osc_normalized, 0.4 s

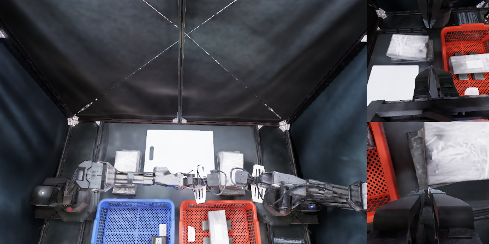R 47 -309 147, 8 22 -97, 98 -17 4, 0. L 40 -151 142, 5 -69 -72, -100 -7 0, 0. Camera -211 -1 1255, 46 -2 -89, 1 -100 3

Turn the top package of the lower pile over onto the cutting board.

[0.308, -0.094, 0.002, 0.081, 0.062, -0.065, 1.00, 0.342, -0.067, 0.004, -0.037, 0.000, 0.005, 0.98]
